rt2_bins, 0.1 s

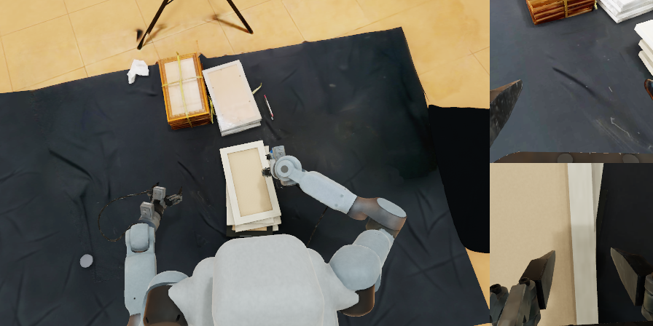R 447 -114 155, 24 13 -96, 11 -99 -10, 53. L 417 322 220, 77 -23 -60, -28 -96 1, 101. Camera 71 17 1495, 31 -2 -95, -10 -99 -2

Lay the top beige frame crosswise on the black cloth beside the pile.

0 129 127 122 128 128 128 123 128 128 128 128 128 128 0
